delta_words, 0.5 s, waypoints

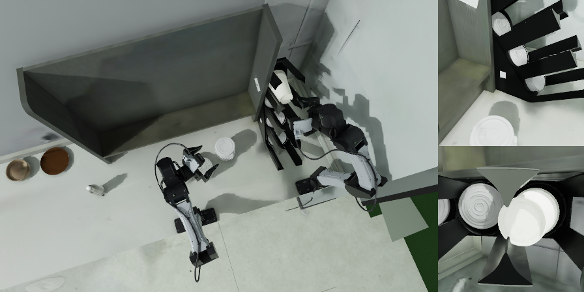R 310 1093 458, -45 59 67, -18 -80 58, 98. L -53 1179 296, 74 23 63, 65 -3 -76, 98. Camera 1509, -1 96 28, 100 1 0

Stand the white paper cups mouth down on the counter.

R left 6 up 15 near 1 tipaway 5 ccw 5 tipright 2 L right 4 up 2 near 4 tipaway 1 cw 2 tipright 1
